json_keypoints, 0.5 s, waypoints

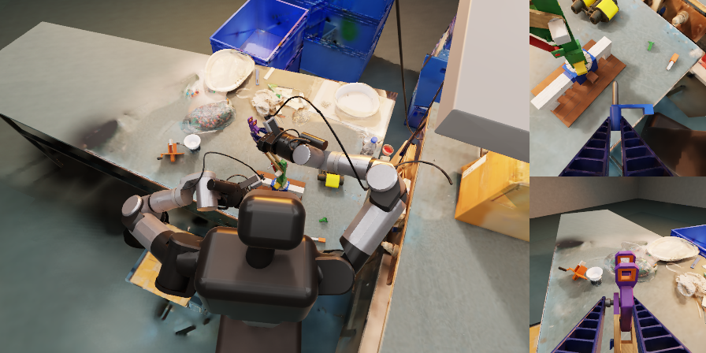R 525 61 328, 60 75 -28, 78 -62 1, 33. L 293 25 186, 28 -61 -74, -87 -49 7, 14. Camera -172 -22 1221, 49 3 -87, 8 -100 1
{"right": {"points": [452.9, -28.8, 362.1, 504.1, 77.5, 327.9, 545.4, 44.6, 328.2]}, "left": {"points": [259.3, 97.9, 274.4, 278.8, 16.5, 186.8, 308.0, 33.0, 184.4]}}

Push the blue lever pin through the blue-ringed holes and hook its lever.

{"right": {"points": [453.2, -29.1, 361.9, 517.1, 67.1, 327.8, 532.8, 54.6, 328.0]}, "left": {"points": [384.4, 169.3, 360.3, 434.0, 98.5, 276.5, 446.8, 113.5, 273.8]}}
